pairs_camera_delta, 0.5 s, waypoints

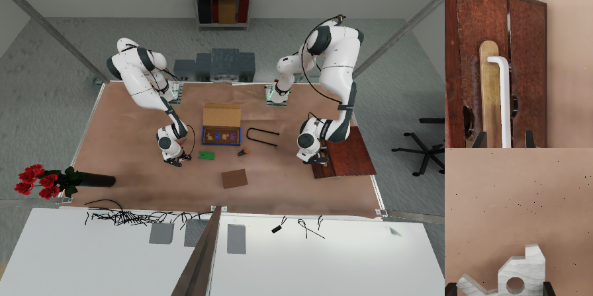R -302 77 1048, 3 31 95, -94 -31 13, 73. L 625 29 874, 65 21 73, -76 22 62, 35. Camera 1063, -1 -31 -95

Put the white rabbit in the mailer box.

R: position x=+23 y=-67 z=-17 rotation rx=-0.6 ry=-8.5 rz=-23.4 grip=-40 | L: position x=+0 y=+0 z=+0 rotation rx=-0.1 ry=-0.2 rz=-0.2 grip=+1
